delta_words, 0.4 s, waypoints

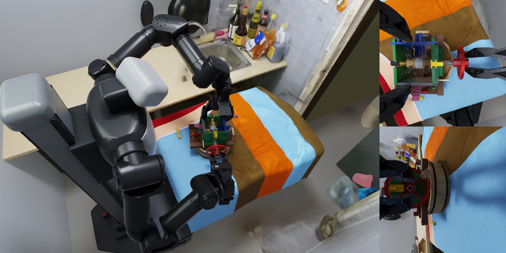R 128 1009 541, -5 50 86, -100 0 -6, 26. L 123 937 680, -6 100 -6, -100 -6 -3, 92. Camera 1146, 0 82 57, 100 0 0

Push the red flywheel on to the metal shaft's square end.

R away 7 tipaway 0 close 26 L left 1 tipaway 0
